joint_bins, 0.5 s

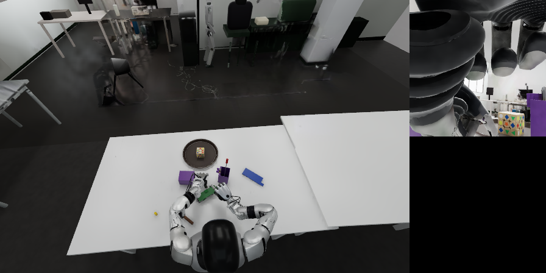R joints -49 -51 97 -21 -13 45 -50, 317 -19 96, 54 48 -69, -57 -40 -72, 36, tips -8 -77 132, -9 -126 132, 4 -79 86, 19 -84 84, 33 -87 74. L joints -61 19 -78 36 -1 32 -11, 401 26 17, -8 -20 -98, 99 -14 -5, 76, tips -20 55 138, -21 146 130, -1 79 85, 14 83 83, 28 83 77. Camera -73 42 1062, 64 -2 -77, -6 -100 -2

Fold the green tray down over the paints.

127 113 129 115 127 125 128 118 128 128 128 128 128 128 128 128 128 128 128 128 128 128 128 128 128 128 127 128 129 128 235 128 128 128 128 128 128 128 128 128 128 128 128 128 128 128
